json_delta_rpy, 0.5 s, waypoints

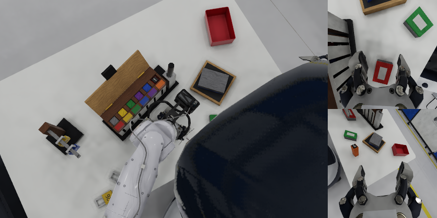R 271 -413 172, 63 65 -43, 78 -50 38, 86. L 361 -51 52, 14 -48 -87, -97 -24 -2, 78. Camera 260 71 1023, 16 -10 -98, -54 -84 0

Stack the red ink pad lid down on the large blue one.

{"right": {"position": {"x": -0.1, "y": 0.0, "z": 0.0}, "rotation": {"roll": 0.0, "pitch": -0.1, "yaw": 0.0}, "grip": 0.81}, "left": {"position": {"x": -17.4, "y": 89.0, "z": -7.7}, "rotation": {"roll": 7.3, "pitch": 3.5, "yaw": -14.1}}}
